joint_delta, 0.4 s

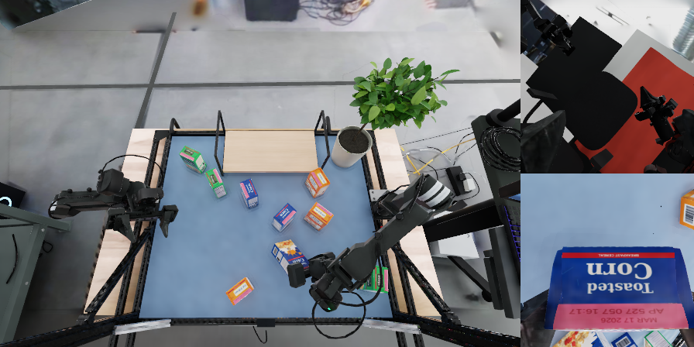R joints 41 105 69 -33 27 -66, -209 -109 86, 12 54 -83, -26 83 50, 69. L joints 3 0 1 25 59 -65, -141 316 266, -83 -51 23, -26 72 65, 80. Camera -252 15 920, 41 0 -91, 0 -100 0

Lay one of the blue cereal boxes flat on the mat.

R529556528487563378496
